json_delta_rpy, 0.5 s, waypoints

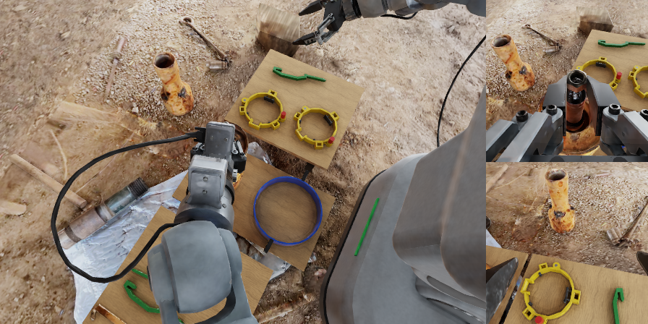R 415 -329 395, 77 22 -60, 27 -96 -1, 101. L 411 27 443, 36 -78 -50, -92 -39 -6, 17. Camera 255 238 917, 18 -32 -93, -87 -49 0

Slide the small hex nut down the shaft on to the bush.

{"left": {"position": {"x": 2.6, "y": -3.5, "z": -10.6}, "rotation": {"roll": 0.0, "pitch": 0.0, "yaw": -0.1}, "grip": 0.00}}
